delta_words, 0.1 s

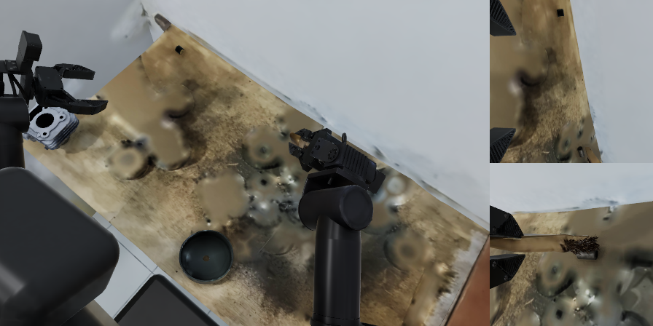R 130 774 444, -29 73 62, -49 45 -75, 19. L -359 740 577, 73 58 37, 48 -3 -88, 103. Camera 952, 0 90 45, 100 0 0

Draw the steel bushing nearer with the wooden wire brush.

R up 19 near 4 tipaway 0 close 19
